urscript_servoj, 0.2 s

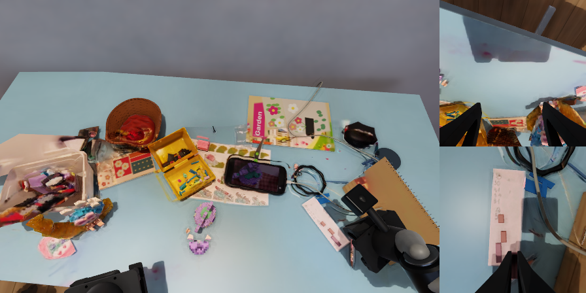R joints -60 63 -92 -103 69 23 8, 372 -240 55, 37 17 -91, 55 -83 7, 5. L joints -80 71 -114 -124 -63 2 -43, 287 215 100, 34 8 -94, -25 97 0, 58. Camera 277 49 597, 49 -2 -87, -2 -100 1
servoj([-1.0476, 1.1064, -1.6057, -1.7896, 1.1978, 0.3936, 0.1419]) # right
rq_move(240) # right
servoj([-1.3884, 1.2439, -1.9947, -2.1656, -1.0935, 0.0274, -0.7467]) # left
rq_move(91) # left

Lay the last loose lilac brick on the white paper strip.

servoj([-1.0332, 1.0977, -1.6067, -1.7749, 1.1856, 0.3836, 0.1509]) # right
rq_move(251) # right
rq_move(89) # left
